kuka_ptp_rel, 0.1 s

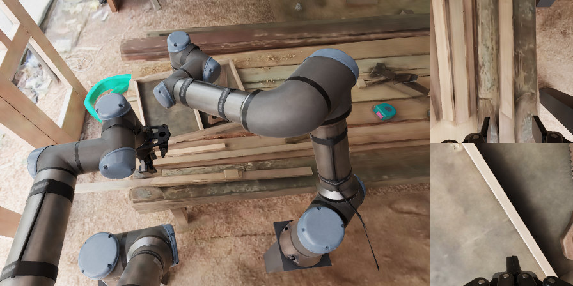R joints -47 -118 -86 -62 88 64, 594 46 115, 6 1 -100, -38 -93 -4, 2. L joints -85 -59 -133 -79 85 96, 272 169 184, -1 -9 -100, -100 3 0, 48. Camera -138 -11 967, 51 -3 -86, -11 -99 -2

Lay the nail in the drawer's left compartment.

R: PTP_REL {A1 0.51, A2 -2.60, A3 2.11, A4 0.51, A5 -0.13, A6 -0.54}
R: GRIP(0.0)
L: GRIP(48.0)
